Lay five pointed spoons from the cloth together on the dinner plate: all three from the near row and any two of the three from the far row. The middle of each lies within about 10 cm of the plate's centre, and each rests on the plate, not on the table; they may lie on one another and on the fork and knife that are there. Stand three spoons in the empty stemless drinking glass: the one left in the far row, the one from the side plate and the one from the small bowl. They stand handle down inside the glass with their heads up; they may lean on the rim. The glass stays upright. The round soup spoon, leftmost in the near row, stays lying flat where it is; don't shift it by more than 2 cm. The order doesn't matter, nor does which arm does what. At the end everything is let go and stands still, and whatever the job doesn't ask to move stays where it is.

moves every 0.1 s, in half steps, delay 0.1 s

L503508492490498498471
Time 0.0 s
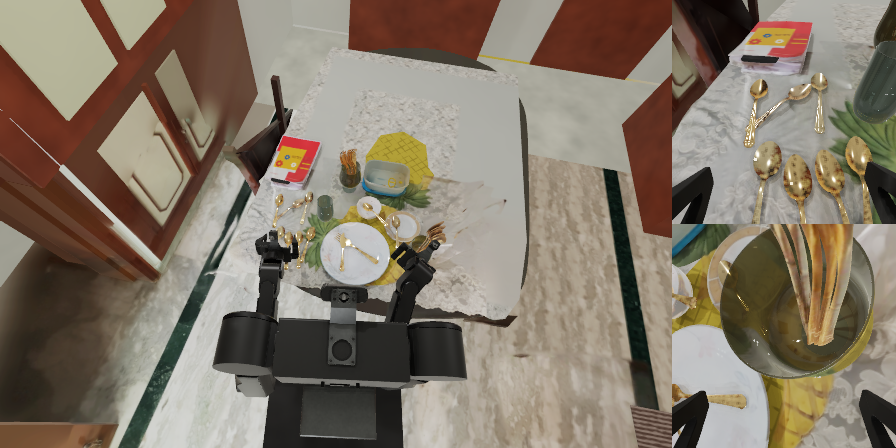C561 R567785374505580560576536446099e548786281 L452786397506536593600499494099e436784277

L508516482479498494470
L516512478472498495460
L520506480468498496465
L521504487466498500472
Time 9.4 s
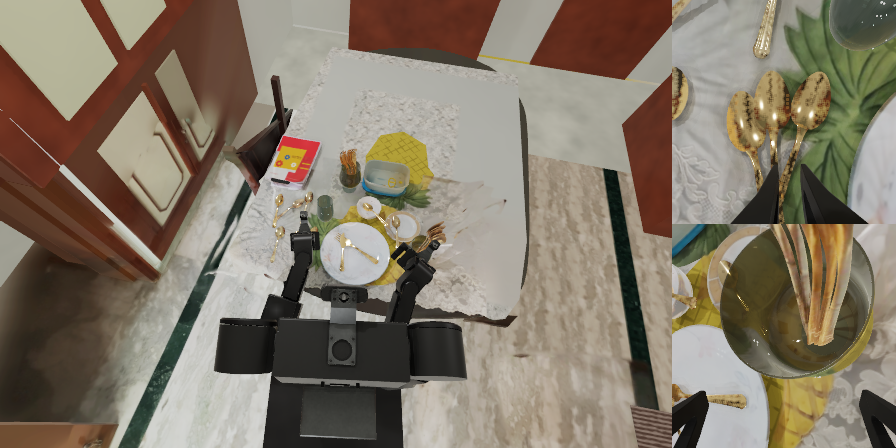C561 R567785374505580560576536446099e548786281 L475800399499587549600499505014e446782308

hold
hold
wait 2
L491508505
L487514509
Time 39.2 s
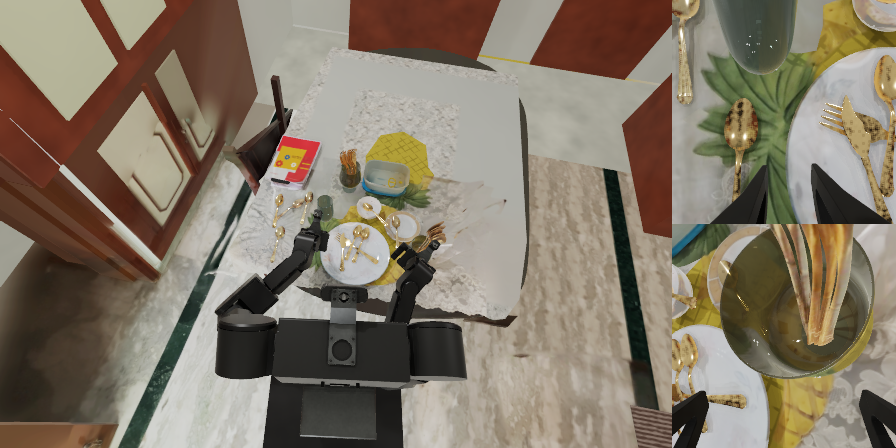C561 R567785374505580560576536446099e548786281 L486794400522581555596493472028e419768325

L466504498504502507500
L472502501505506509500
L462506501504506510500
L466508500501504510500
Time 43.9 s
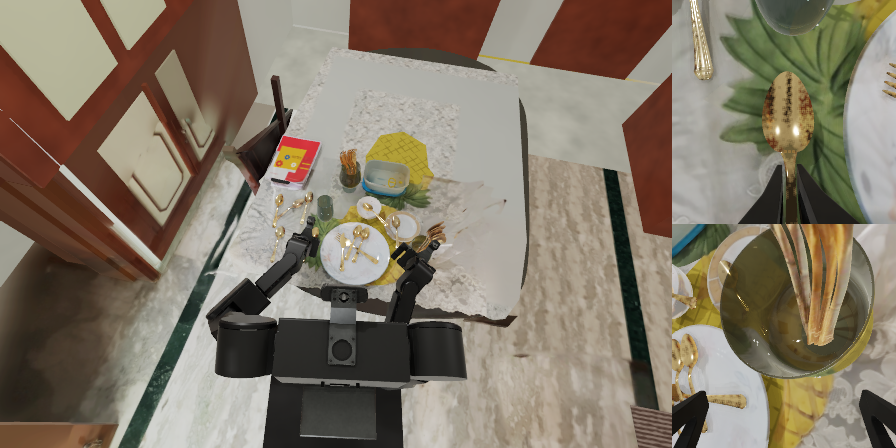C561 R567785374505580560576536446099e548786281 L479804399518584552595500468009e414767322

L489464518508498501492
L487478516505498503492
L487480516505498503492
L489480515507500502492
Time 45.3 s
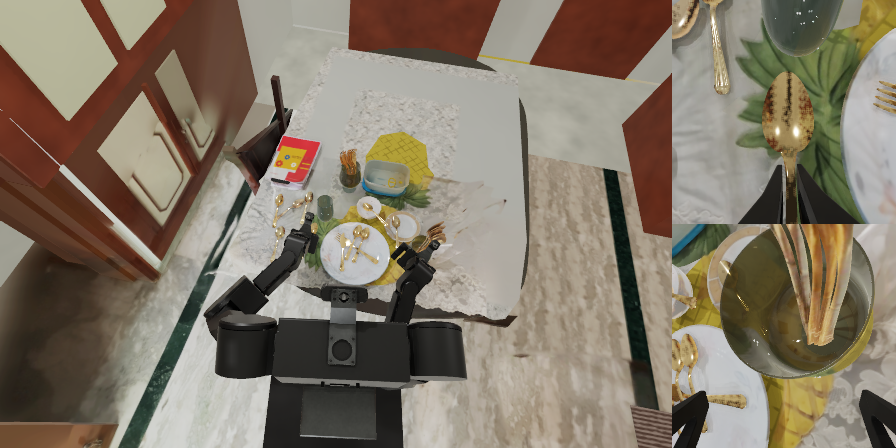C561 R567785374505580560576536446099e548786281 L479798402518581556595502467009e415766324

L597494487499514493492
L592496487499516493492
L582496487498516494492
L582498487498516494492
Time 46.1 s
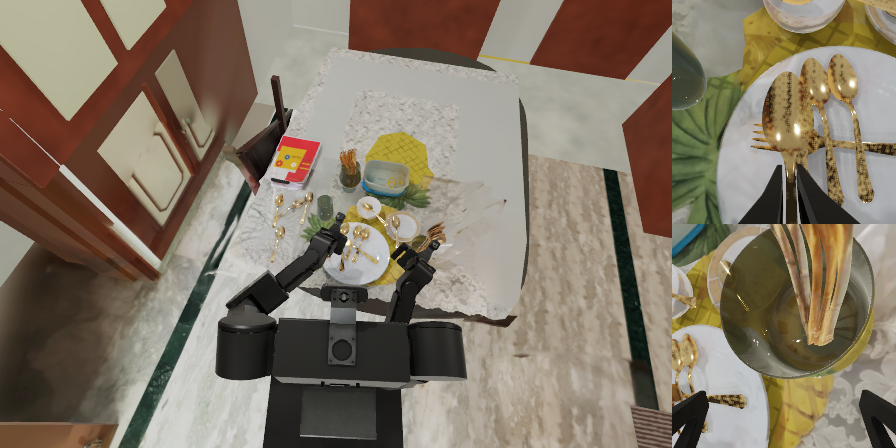C561 R567785374505580560576536446099e548786281 L508794398534579552586496450009e429769331

L583512483498518501492e557508511
L585520482497518503492
L581526483497516505492
L575534486498514507492
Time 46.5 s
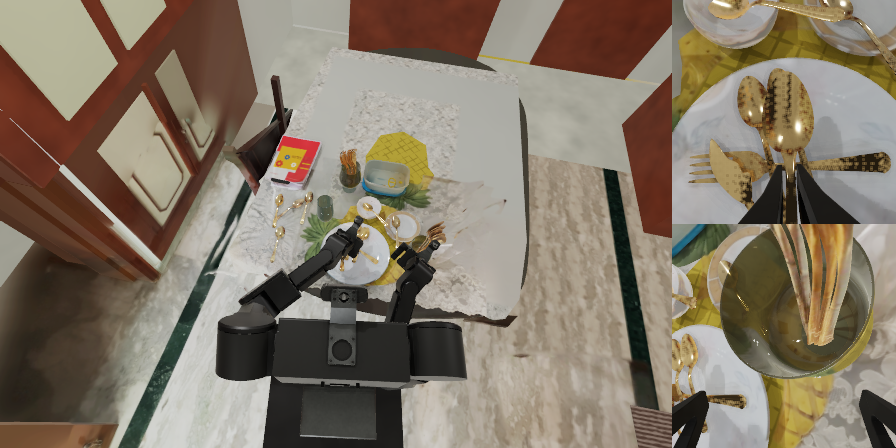C561 R567785374505580560576536446099e548786281 L524796396539579547579498439009e439769334

L572544485499514508492
L552540487498510507492
L533540490497506505492
L522542494498504504492
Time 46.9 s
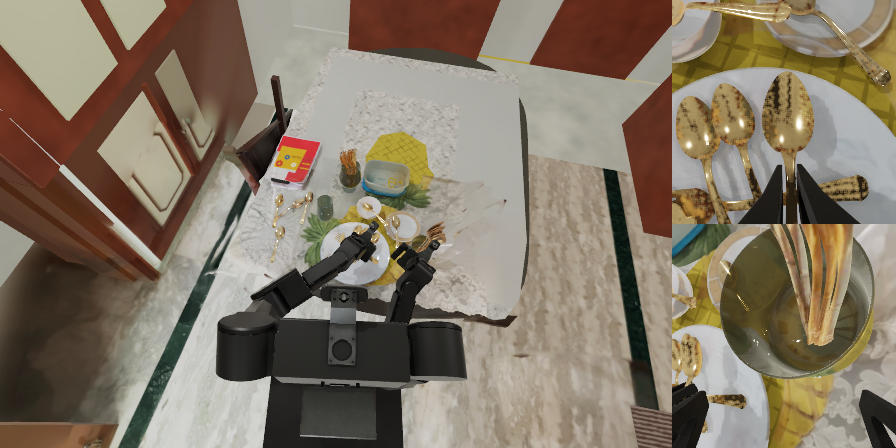C561 R567785374505580560576536446099e548786281 L534802395539580545575501434009e447769336

L516540494
L513534491
L511522491498502501516
L511518488496502501516
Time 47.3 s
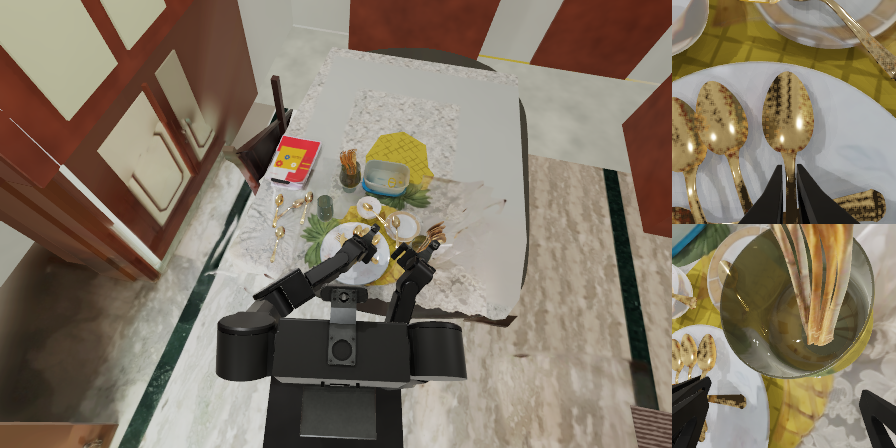C561 R567785374505580560576536446099e548786281 L534807396538581545575502434010e448769336

L512508487497502500514
L511504485
L511490482
L508480482
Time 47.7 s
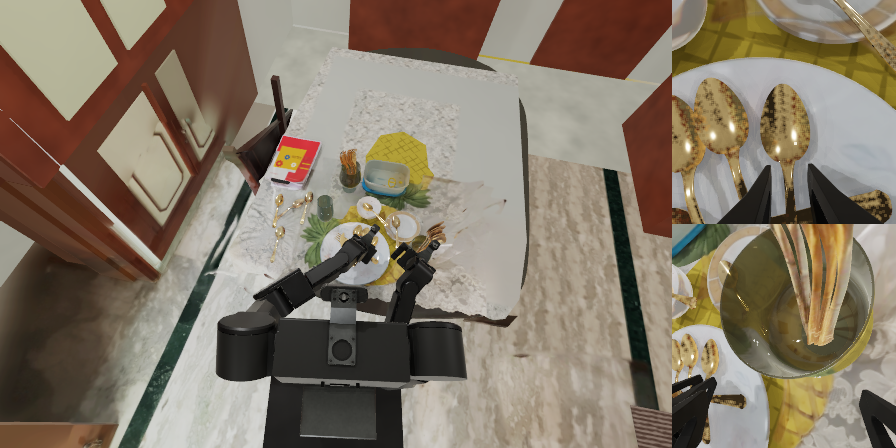C561 R567785374505580560576536446099e548786281 L534807395537581545575503433023e448769336

L508464485
L507458486
L506456492
L503456497
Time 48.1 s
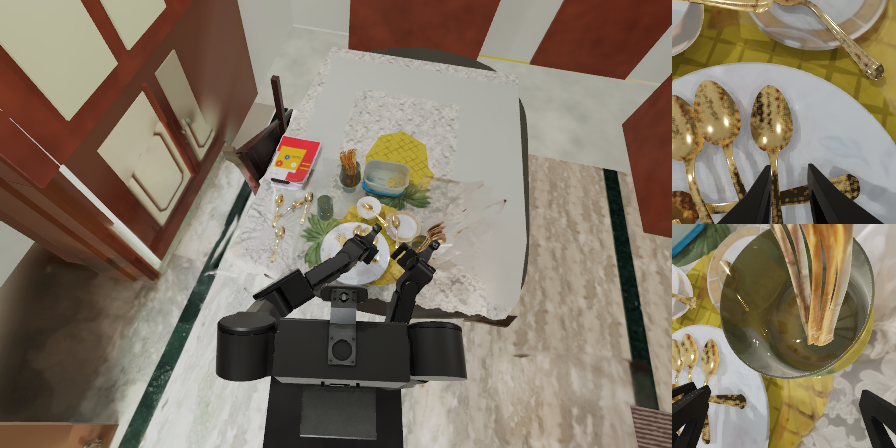C561 R567785374505580560576536446099e548786281 L535800392538582543574501433023e448769337

L503474497
L503490500
hold
L499504498
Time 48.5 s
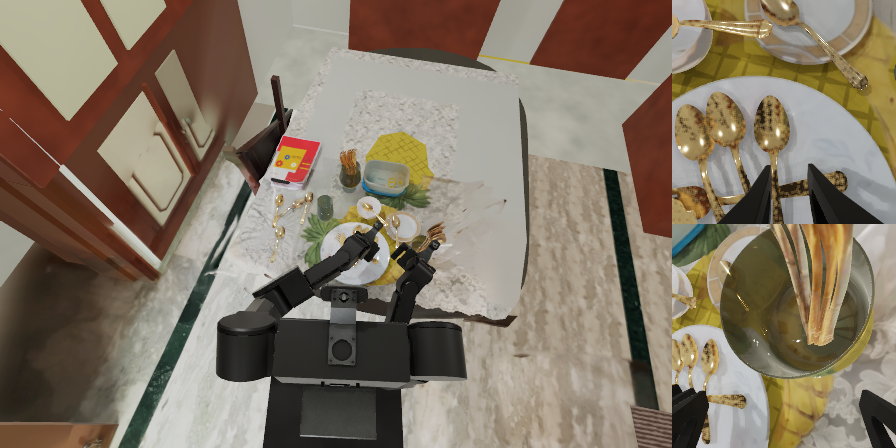C561 R567785374505580560576536446099e548786281 L535796393538581544574502432023e447768338

L500504497
L499504498
L500504497
L500504497
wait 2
L475500511497502500500
L449498523497504500500
L425496536498502501500
L425486541501502502500
L438482535502504499500
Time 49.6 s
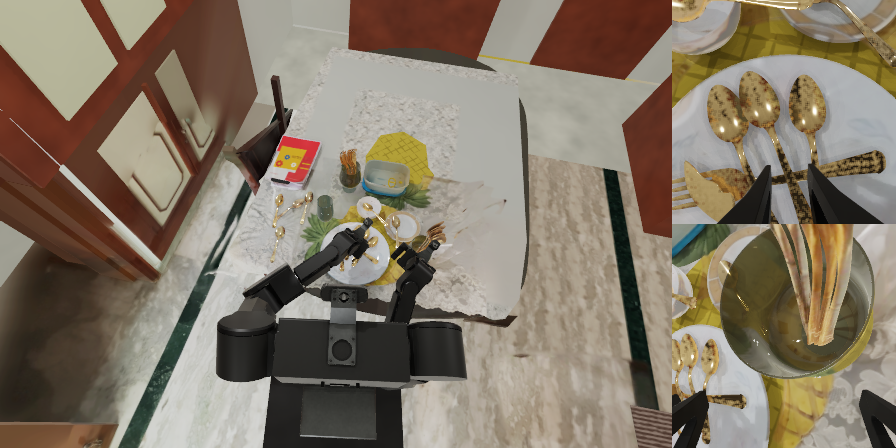C561 R567785374505580560576536446099e548786281 L525798396538583541572501431023e439766338

L438482535503504500500
L434484536503504500500
L434484536503504500500
L456488525
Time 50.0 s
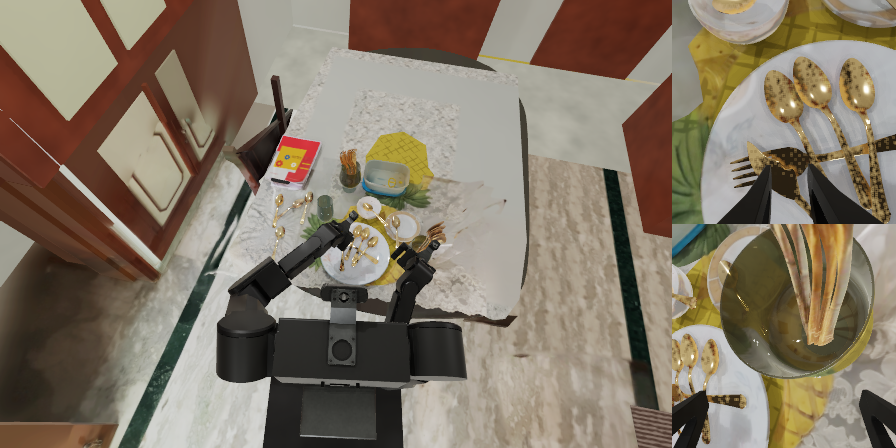C561 R567785374505580560576536446099e548786281 L512796403539583540569502428023e429762339

L457490524503500503505
L453490525503504503505
L435486535503504503500
L447488530
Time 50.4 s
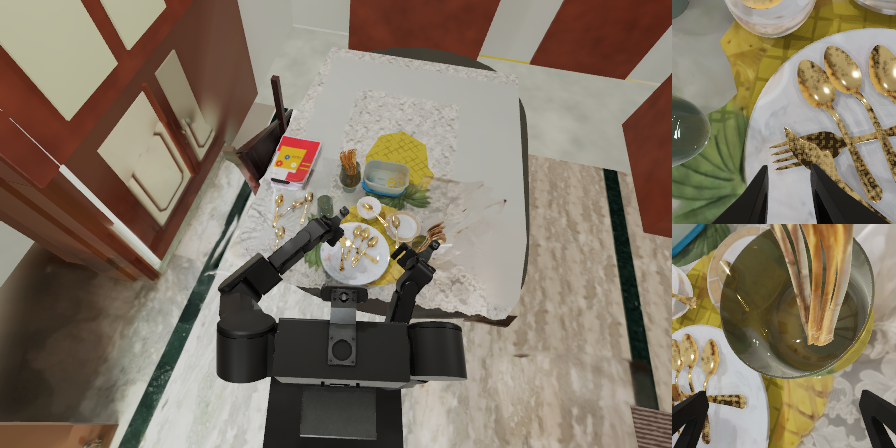C561 R567785374505580560576536446099e548786281 L503794407539582541567505426027e422759340

L451492529503498503500e476488497
L451494526503504500500e476488497
L436494537503502500500
L444500527
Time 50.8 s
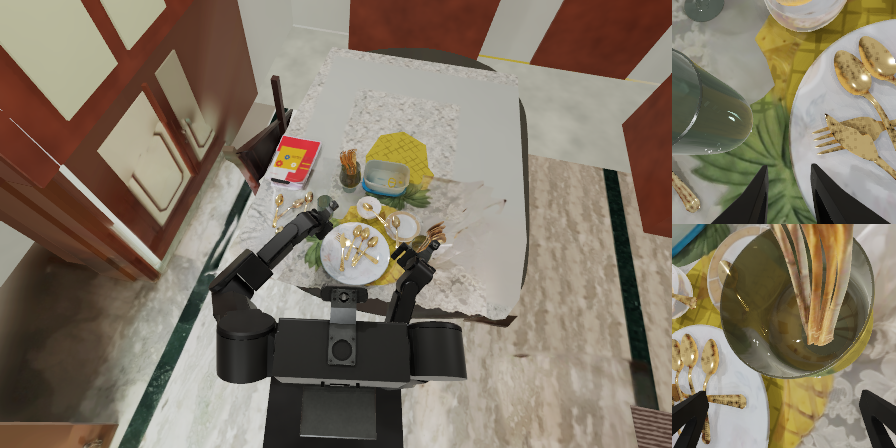C561 R567785374505580560576536446099e548786281 L492792413539582542565509424027e415755340

L448496532503498503500
L452496531
L436496539501502502500
L441498533
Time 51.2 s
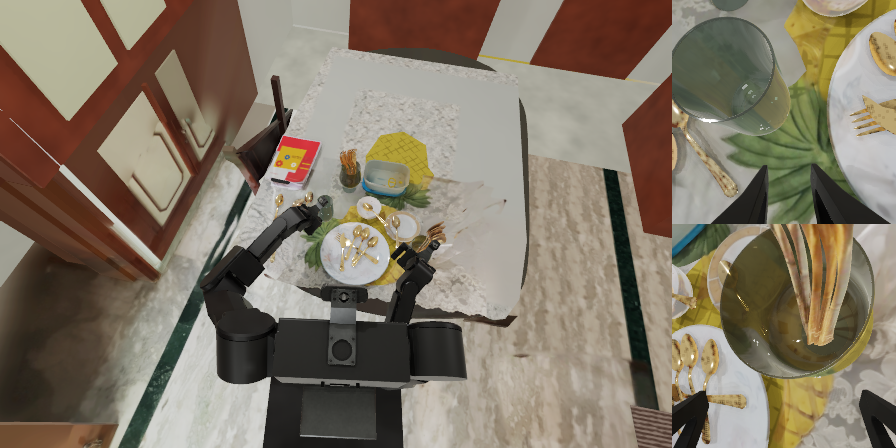C561 R567785374505580560576536446099e548786281 L482792418538582543563511423027e410751341

L448502532
L454504532502502496500
L437504544
L445504531
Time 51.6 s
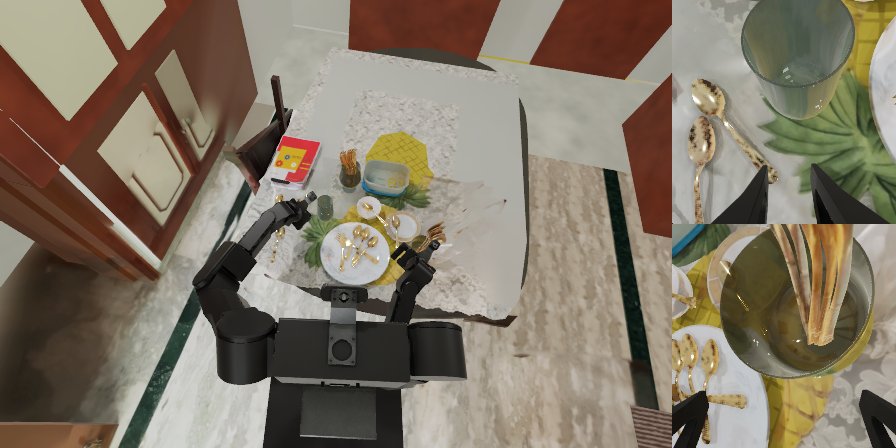C561 R567785374505580560576536446099e548786281 L473792424539581544562512422027e407746342

L447508533497496497500
L455512534498502491500
L439514545498496494500
L451512532496494498500
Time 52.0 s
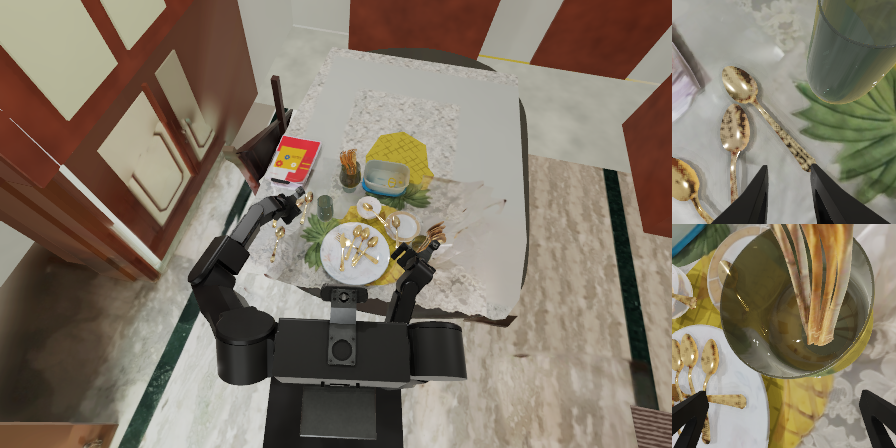C561 R567785374505580560576536446099e548786281 L465793430542579544562510422027e405743343

L460514524496496498500
L471512522498500494500
L471512525
L476512521496498498500
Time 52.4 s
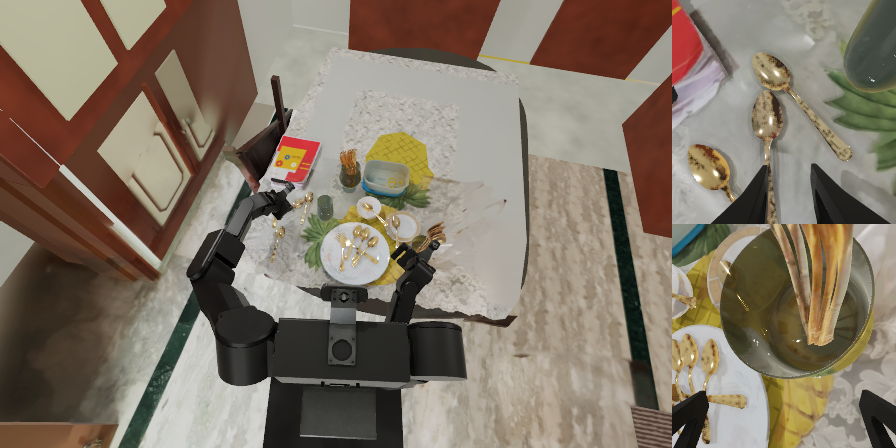C561 R567785374505580560576536446099e548786281 L457795435544578544563508423027e405739346

L488510510
L501514507
L515516503
L518520503
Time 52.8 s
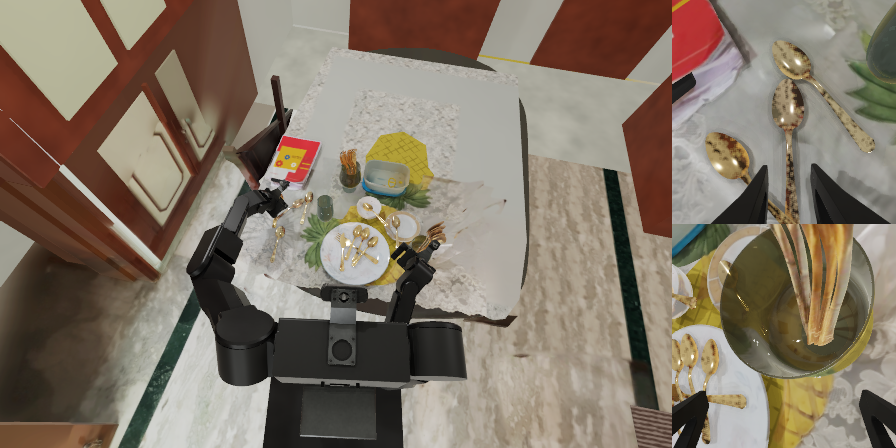C561 R567785374505580560576536446099e548786281 L453797437544579544565506424027e405738348

L518518503
L514516504
L512514505
L514508504
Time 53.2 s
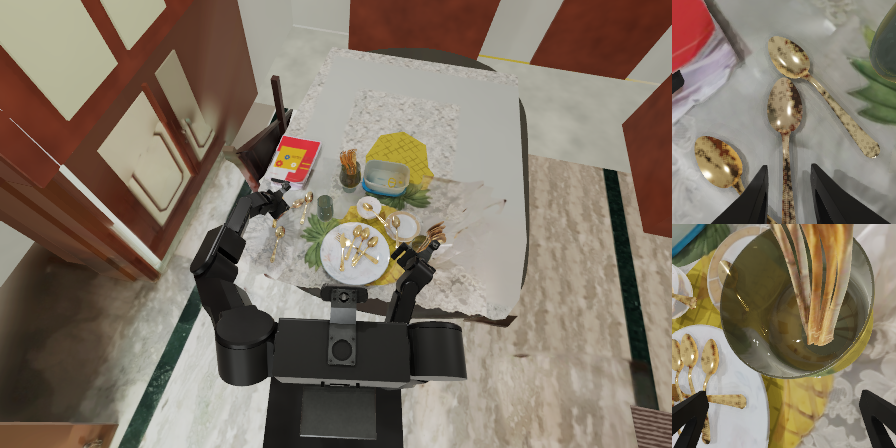C561 R567785374505580560576536446099e548786281 L454800437544579543564506424027e407738349

L513504502
L511500501
L511500501
L511500501
L511500501
L510500502
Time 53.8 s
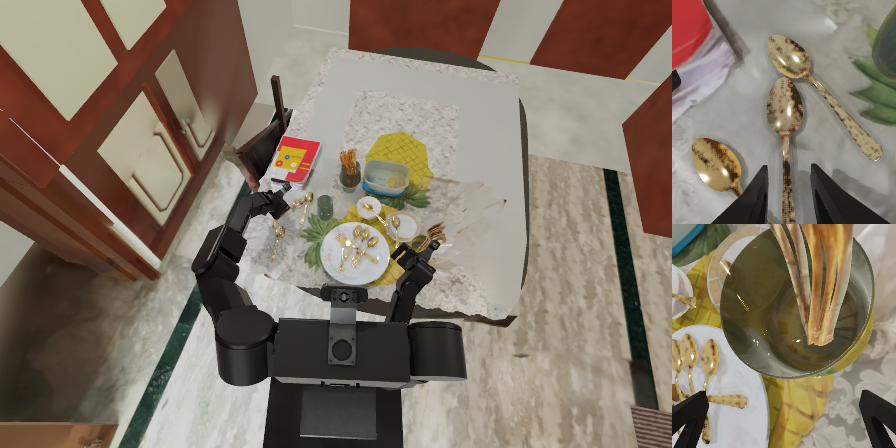C561 R567785374505580560576536446099e548786281 L455800438544579543564506424027e408738349

L506500500
hold
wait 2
L502518506
L502530511
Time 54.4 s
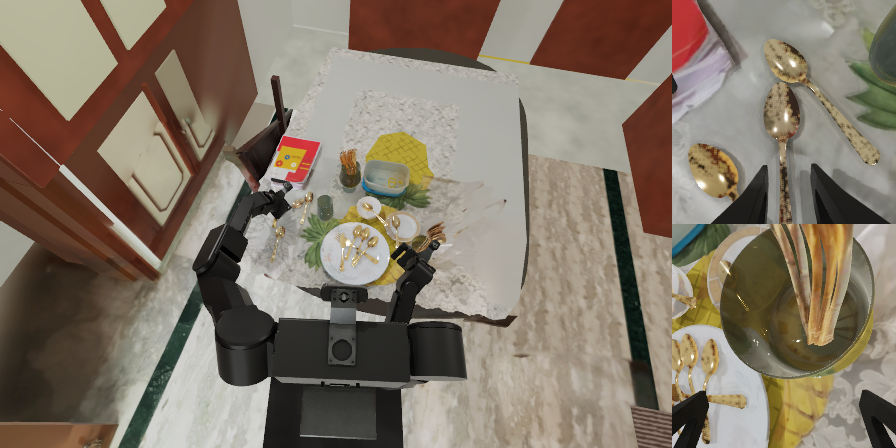C561 R567785374505580560576536446099e548786281 L455801438544578544563507423027e410738350

L502536511
L501530510497496500500
L495524507
L495516504
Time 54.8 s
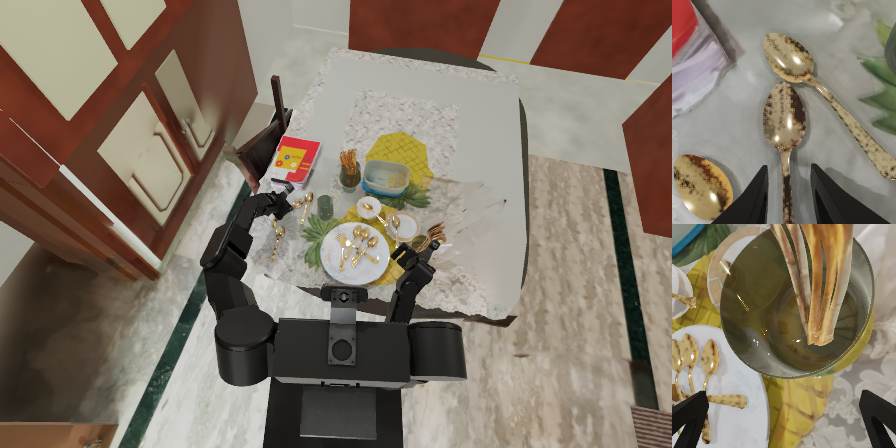C561 R567785374505580560576536446099e548786281 L456807440544579543564506424027e414738353

L498512504
L502510506
L504512505
L504514505
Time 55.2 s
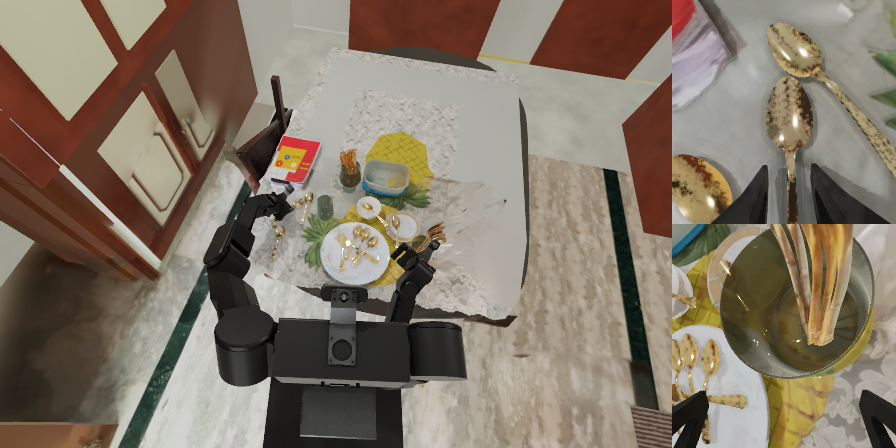C561 R567785374505580560576536446099e548786281 L457809441544579543564506424027e417737355

L501516504
L500508503
hold
hold
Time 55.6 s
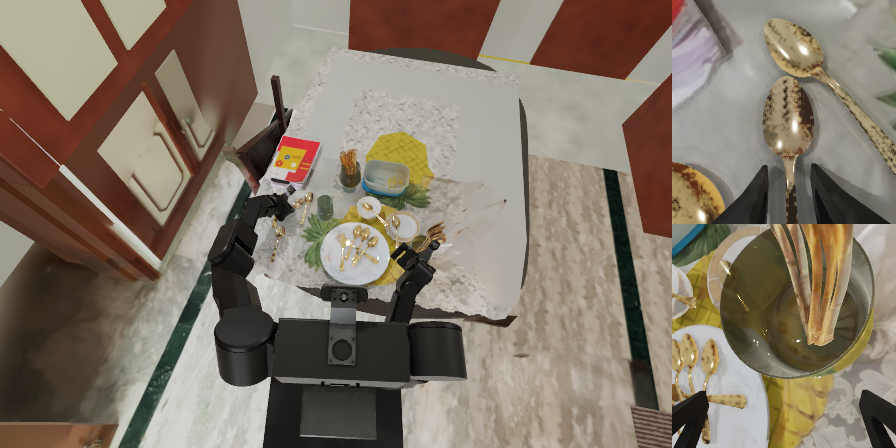C561 R567785374505580560576536446099e548786281 L457811441544579543564506424027e419737356

hold
L500500500502498499473
L500502500502498499473
L499504498499500498486
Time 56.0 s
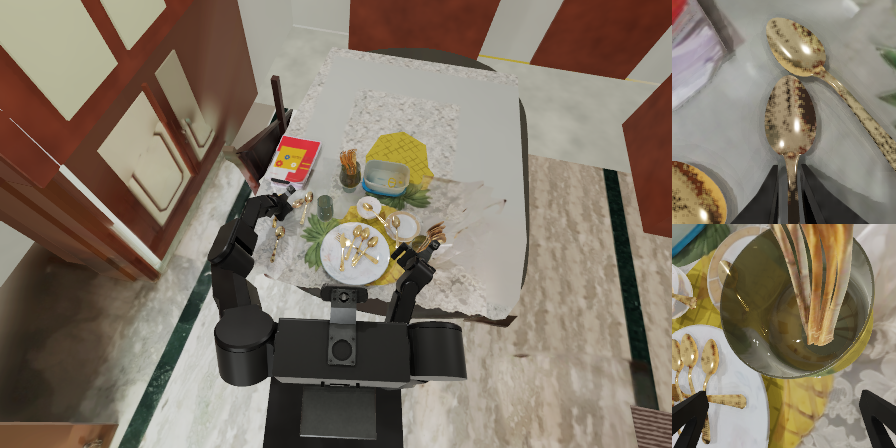C561 R567785374505580560576536446099e548786281 L457811442543579544565506424009e419737356

L502500499500500500492
L501492502506498492492
L505478503513500484492
L512480508511500485492
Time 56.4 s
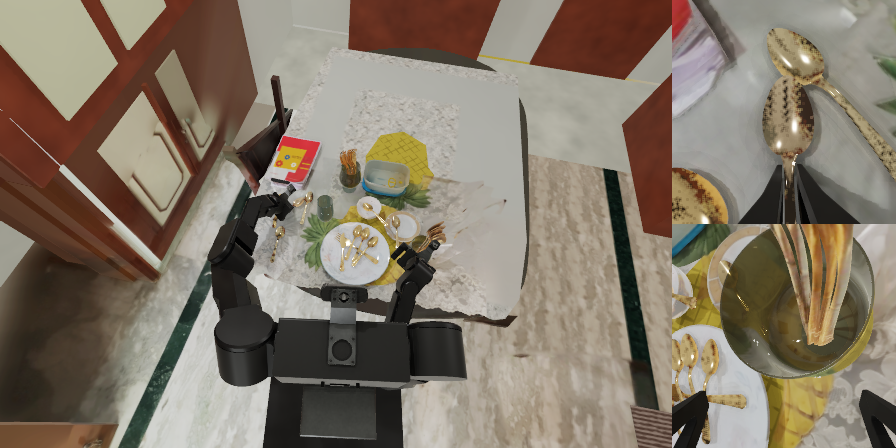C561 R567785374505580560576536446099e548786281 L458809442546576546564506424009e419737356

L509488513508498491492
L519492518503498495492
L524496519
L525476520
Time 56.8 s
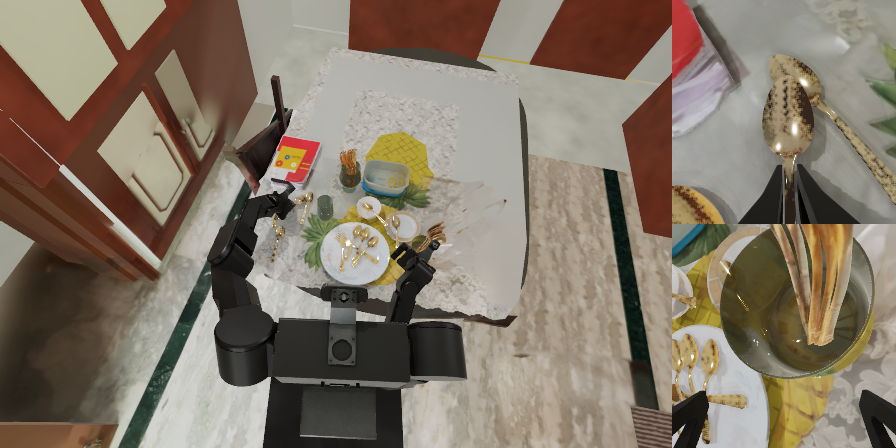C561 R567785374505580560576536446099e548786281 L461808445551571549565505425009e419737356

L517460517
L507450508
L501438507
L494456505505500496492
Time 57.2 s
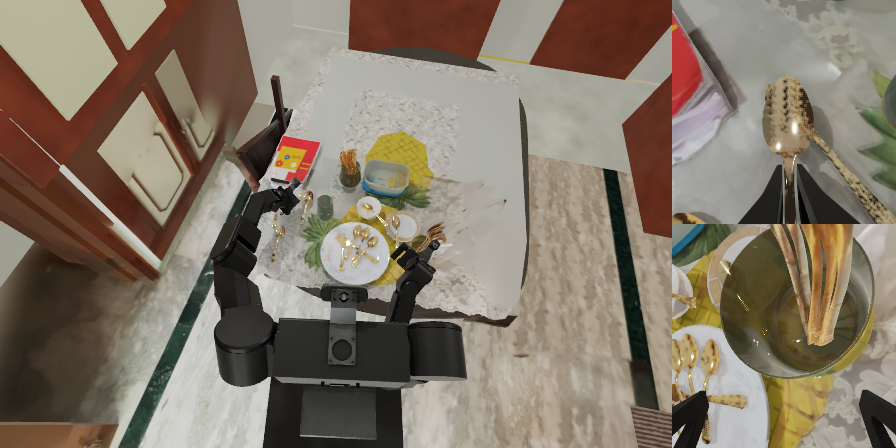C561 R567785374505580560576536446099e548786281 L464800447550572548565506424009e420736357

L497478503
L500496500
hold
L498496501
L498496501
L498496501
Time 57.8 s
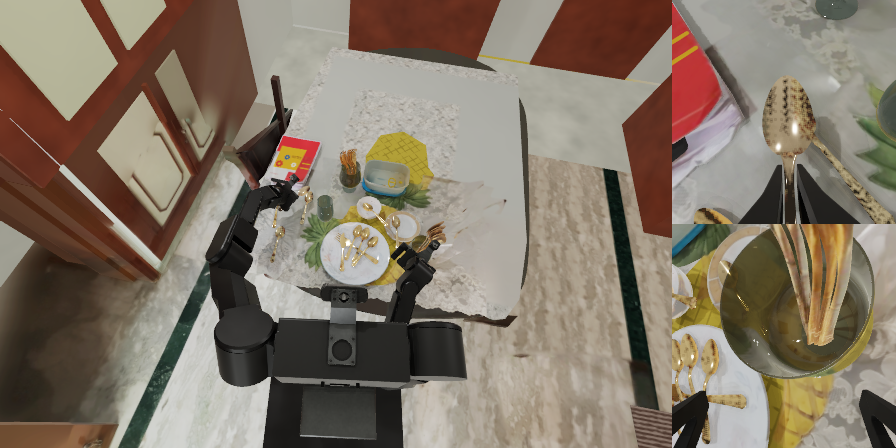C561 R567785374505580560576536446099e548786281 L464797447551571549565506424009e417735356

hold
hold
L496502498
hold
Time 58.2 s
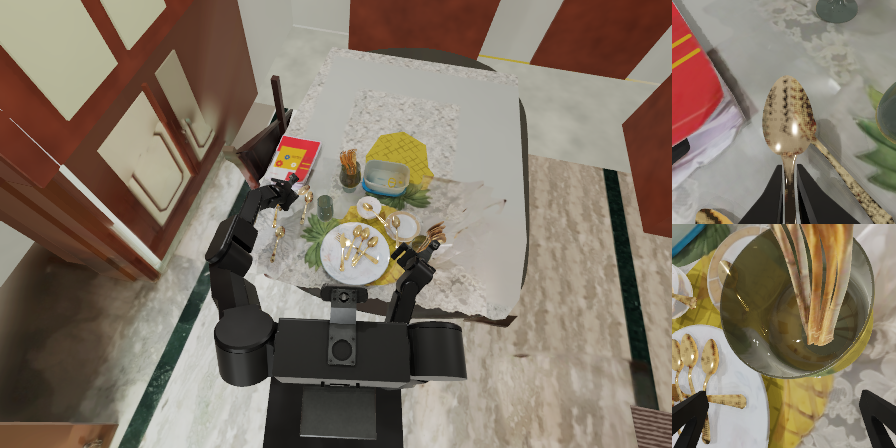C561 R567785374505580560576536446099e548786281 L464797447551571549565506424009e417735356

hold
hold
hold
hold
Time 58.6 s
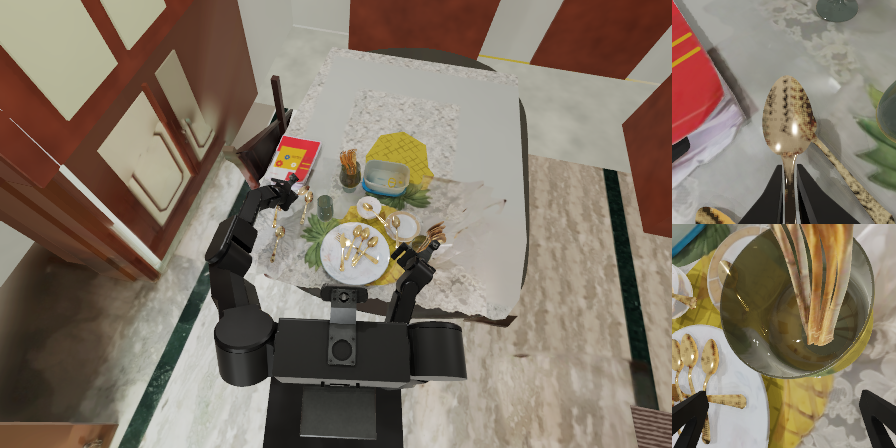C561 R567785374505580560576536446099e548786281 L464797447551571549565506424009e417736356

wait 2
L513474494502496499492
L525446489503492495492
L552414474509494492492
L568398468509494492492
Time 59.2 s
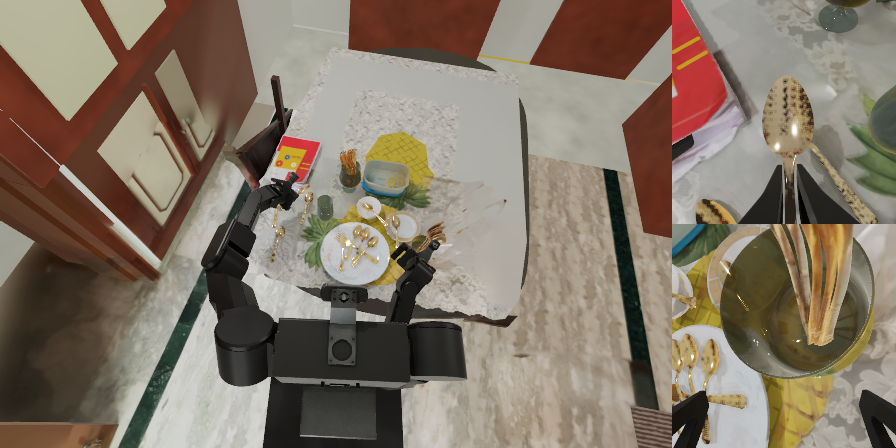C561 R567785374505580560576536446099e548786281 L465792446548571552570505429009e414739352

L590396451511494491492
L595406444511492491492
L591436437509494492492
L581460441506492495492
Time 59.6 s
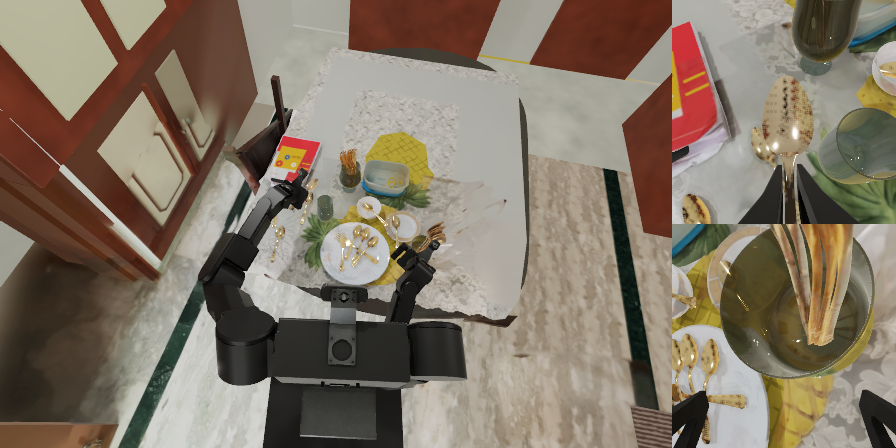C561 R567785374505580560576536446099e548786281 L477775436544566560579504438009e411747344

L578472443505492496492
L562478462
L556490464503496497492e536536487
L550504460498486501492e547544484
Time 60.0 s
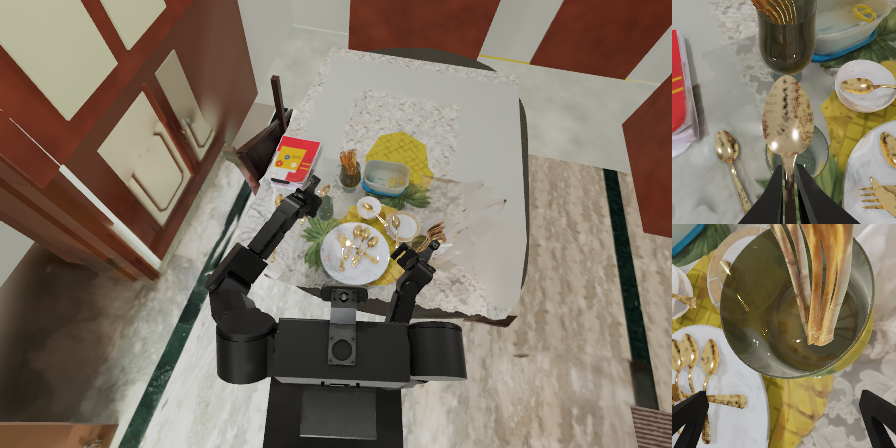C561 R567785374505580560576536446099e548786281 L486772429541565564582504443009e415754341

L574514439496486495492
L564508455
L555514463500496500492
L544528465497486505492
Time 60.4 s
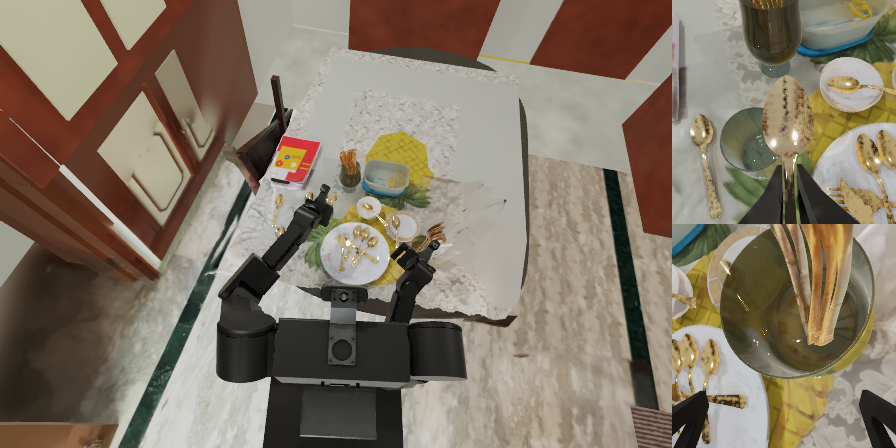C561 R567785374505580560576536446099e548786281 L494775421533566567588503453009e424762337

L562538452494486502492
L563532456494496500492
L548536464496492501492
L535542473497484505492
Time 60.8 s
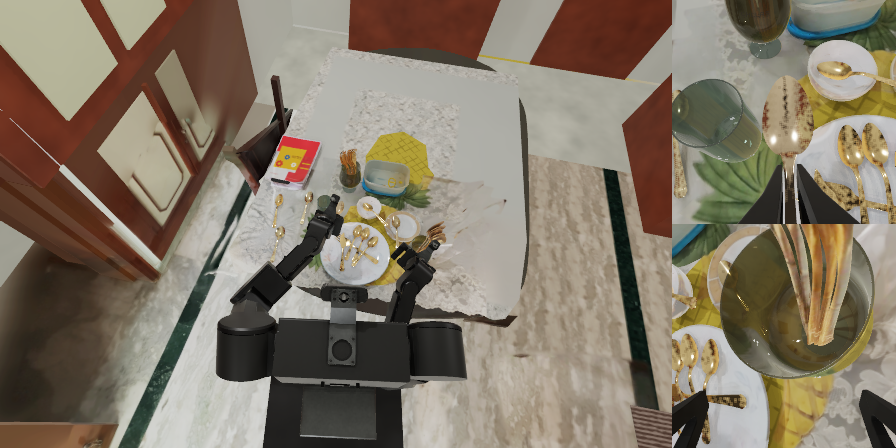C561 R567785374505580560576536446099e548786281 L501782414525569568593503463009e433768334

L548554464493484504492
L548548467493492504492
L536554471491492505492
L526556481494484508492
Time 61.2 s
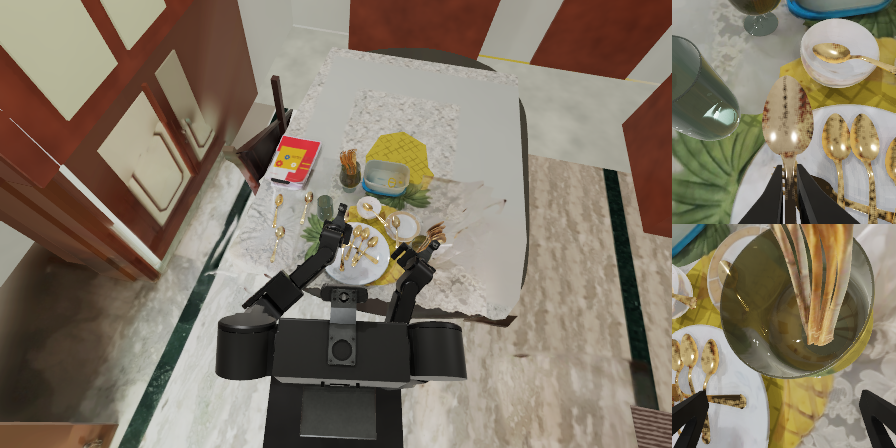C561 R567785374505580560576536446099e548786281 L508789409519571568596503471009e440771331

L531562478492486507492
L540566473493494504492
L522562483494494505492
L508548493497496505492
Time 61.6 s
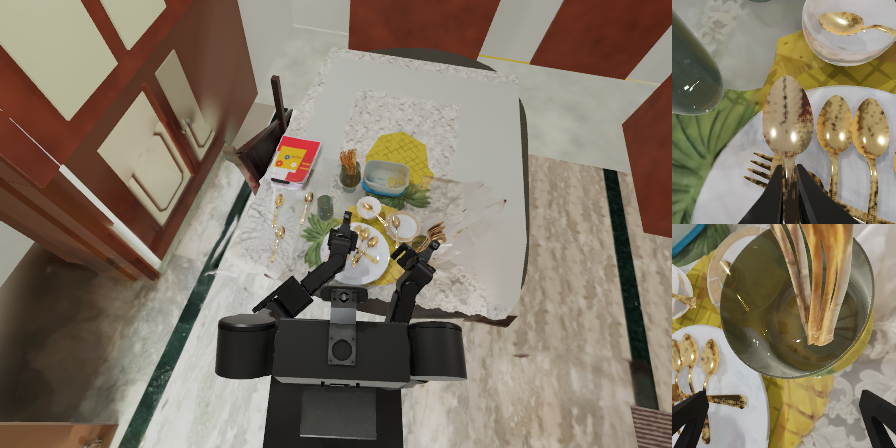C561 R567785374505580560576536446099e548786281 L511801406510575566598504480009e447774327

L507534496
L507520496500500503516
L509512498498500501516
L513502497500502500514
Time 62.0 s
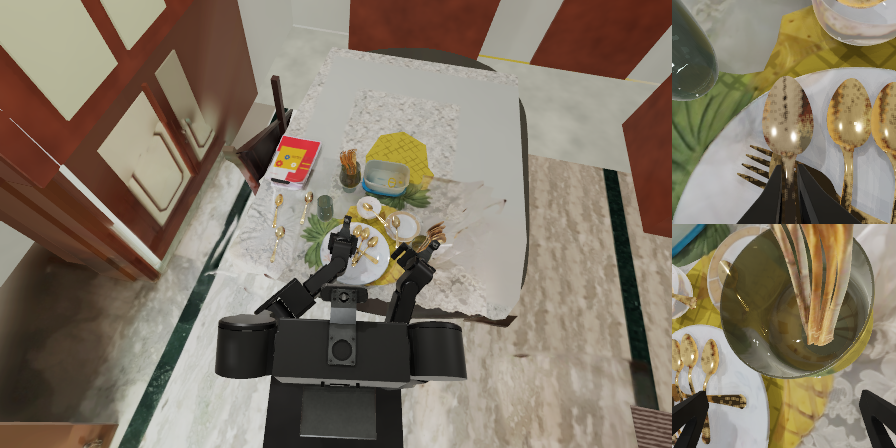C561 R567785374505580560576536446099e548786281 L511805405508575566598506481016e449775326

L510496496
L509484492
L508474491
L508458493
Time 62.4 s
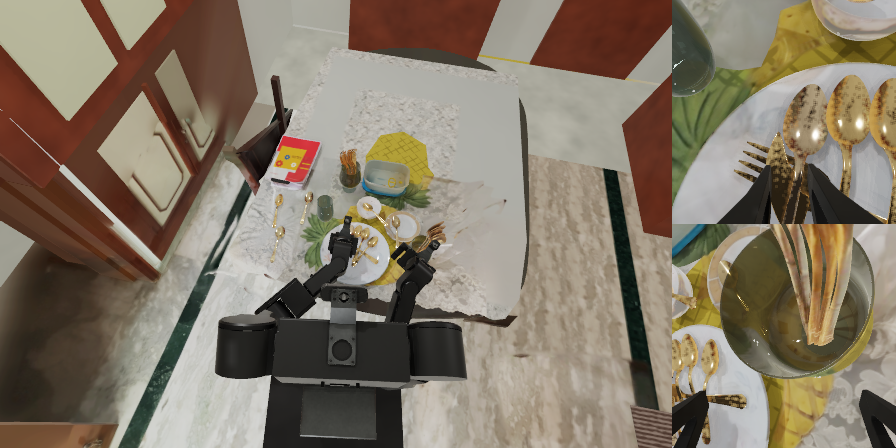C561 R567785374505580560576536446099e548786281 L511804404508576565598505481023e449775326

L508450493
L504448499e491486523
L503450503e491484526
L504462510504502502500
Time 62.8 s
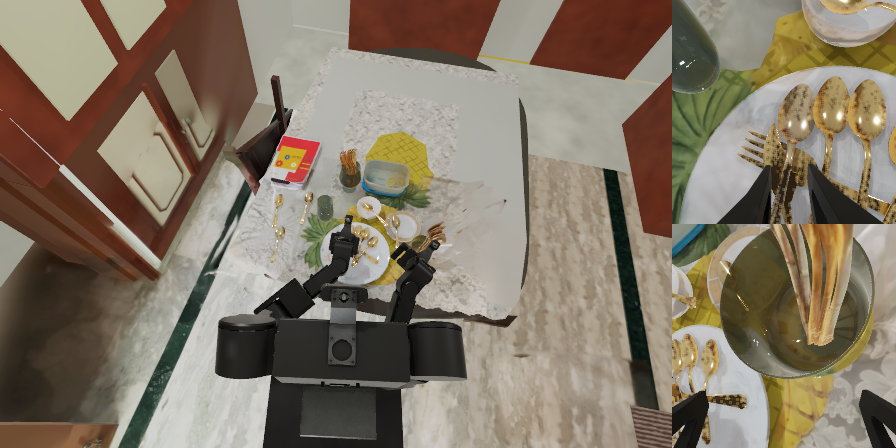C561 R567785374505580560576536446099e548786281 L511797402508577564598505481023e448774327

L505476509
L504492505
L504494505
L504494505
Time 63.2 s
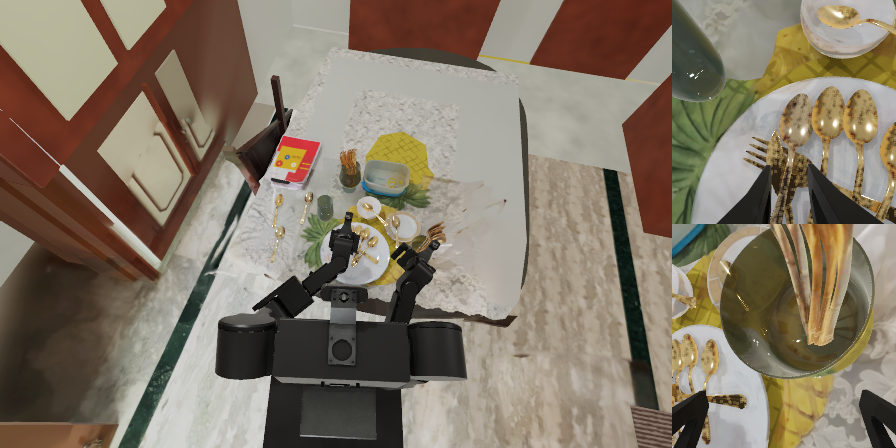C561 R567785374505580560576536446099e548786281 L512795402509576564598504481023e447773329

L504494505
L504494505
L503494503
hold
hold
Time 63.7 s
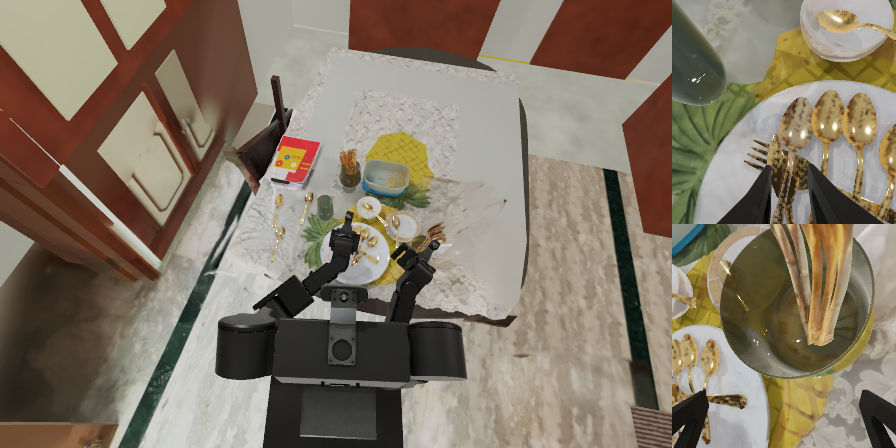C561 R567785374505580560576536446099e548786281 L512794403509576565598505481023e445773330

hold
L471500506497504500500
L442500516496508498500
L444500514
L436494524499498498500
L449490520495502494500
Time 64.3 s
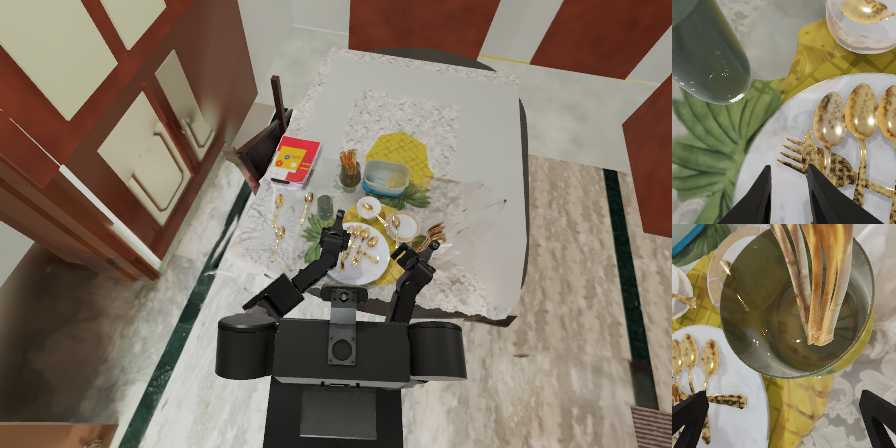C561 R567785374505580560576536446099e548786281 L503796405511578562597505476023e437771330

L430486529495502494500
L433492526
L443492528496496495505
L452492531491500489505
